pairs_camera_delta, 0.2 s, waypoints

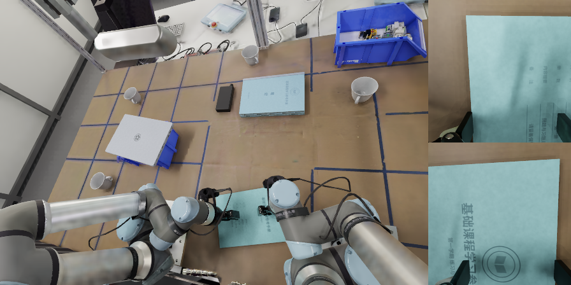R 245 270 854, 20 45 87, 98 -15 -15, 88. L 55 315 913, 48 37 79, 87 -27 -40, 87. Camera 927, -34 -41 -84

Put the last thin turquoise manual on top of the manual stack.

R: position x=-3 y=-2 z=-3 rotation rx=+0.0 ry=-0.2 rz=+0.0 | L: position x=+0 y=-3 z=-4 rotation rx=+0.0 ry=+0.1 rz=-0.1 grip=-1
